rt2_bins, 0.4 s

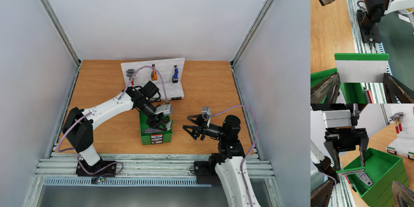R 162 -147 233, 38 92 -10, 81 -38 -45, 75. L 160 -48 203, -42 -70 -58, -90 21 39, 55. Camera -156 5 951, 50 0 -86, 0 -100 1

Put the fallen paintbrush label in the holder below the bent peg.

0 129 128 127 129 122 128 46 134 118 120 125 127 125 217
